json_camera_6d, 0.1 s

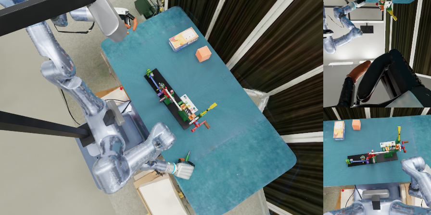R 150 328 982, 32 -52 79, 91 39 -11, 21, tips -35 95 112, -58 114 139, -43 77 79, -57 76 66, -73 78 56. L -145 -359 755, 59 79 -16, 81 -57 13, 24, tips 13 95 118, 35 122 141, 30 83 80, 44 81 69, 59 84 56. Camera 1051, 0 -24 -97
{"right": {"position": [0.150, 0.328, 0.982], "rotation": [0.254, -0.756, -0.604, 0.912, 0.394, -0.109], "gripper": 0.021, "thumb": [-0.035, 0.095, 0.112], "index": [-0.058, 0.114, 0.139], "middle": [-0.043, 0.077, 0.079], "ring": [-0.057, 0.076, 0.066], "little": [-0.073, 0.078, 0.056]}, "left": {"position": [-0.145, -0.359, 0.755], "rotation": [-0.012, 0.210, 0.978, 0.810, -0.571, 0.132], "gripper": 0.024, "thumb": [0.013, 0.095, 0.118], "index": [0.035, 0.122, 0.141], "middle": [0.030, 0.083, 0.080], "ring": [0.044, 0.081, 0.069], "little": [0.059, 0.084, 0.056]}}

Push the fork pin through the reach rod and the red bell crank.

{"right": {"position": [0.151, 0.326, 0.984], "rotation": [0.255, -0.751, -0.609, 0.911, 0.397, -0.109], "gripper": 0.027, "thumb": [-0.035, 0.095, 0.112], "index": [-0.058, 0.113, 0.138], "middle": [-0.043, 0.077, 0.079], "ring": [-0.057, 0.076, 0.066], "little": [-0.073, 0.078, 0.056]}, "left": {"position": [-0.145, -0.359, 0.755], "rotation": [-0.011, 0.209, 0.978, 0.811, -0.569, 0.131], "gripper": 0.028, "thumb": [0.013, 0.095, 0.118], "index": [0.035, 0.121, 0.141], "middle": [0.030, 0.083, 0.080], "ring": [0.044, 0.081, 0.069], "little": [0.059, 0.084, 0.056]}}
